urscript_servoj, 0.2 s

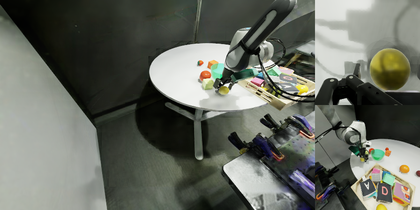R joints -8 34 1 -128 -1 162 4, 534 -60 20, 1 0 -100, 15 99 0, 88. Camera 130 531 549, 66 -24 -71, -42 -90 -8
servoj([-0.1407, 0.5902, 0.0254, -2.2266, -0.0162, 2.8299, 0.0623])
rq_move(1)

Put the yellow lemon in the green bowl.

servoj([-0.1410, 0.5866, 0.0235, -2.2227, -0.0175, 2.8065, 0.0624])
